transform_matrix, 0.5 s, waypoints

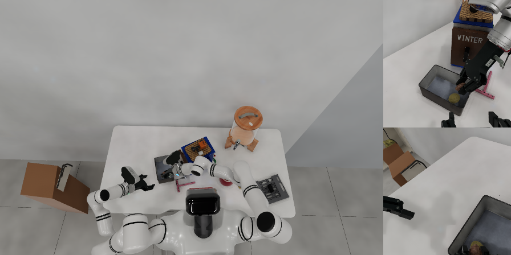R 351 190 92, 18 56 -81, 71 -64 -29, 23. L 285 268 160, 42 -49 -77, -76 -66 0, 62. Camera -93 44 1396, 50 -1 -87, -3 -100 0
right matrix: 0.679 0.711 0.183 0.351 0.519 -0.642 0.564 0.190 0.519 -0.288 -0.805 0.092; gripper: 0.023
left matrix: 0.504 -0.755 0.419 0.285 -0.578 -0.655 -0.486 0.268 0.642 0.003 -0.767 0.160; gripper: 0.062

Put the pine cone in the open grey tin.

right matrix: 0.681 0.709 0.182 0.351 0.517 -0.641 0.568 0.196 0.519 -0.293 -0.803 0.075; gripper: 0.000
left matrix: 0.501 -0.754 0.424 0.286 -0.573 -0.657 -0.490 0.268 0.648 0.003 -0.761 0.160
